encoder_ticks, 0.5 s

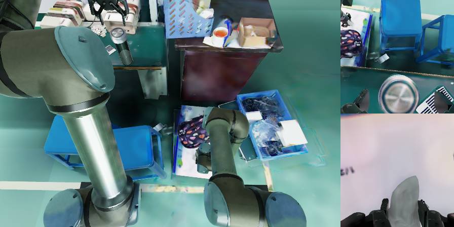R joints 82 29 89 -204 -89 -82, 283 -206 133, -8 3 -100, -96 27 9, 43. L joints -83 -128 -50 -102 92 2, 715 267 1035, -18 3 -98, -9 99 4, 88. Camera 71 7 1531, 40 1 -91, 1 -100 -1
2981,2373,3061,-270,1037,1119,43,1106,593,1483,882,3098,2067,88

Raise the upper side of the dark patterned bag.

2978,2320,3142,-303,1039,1115,64,1106,593,1483,882,3098,2067,88
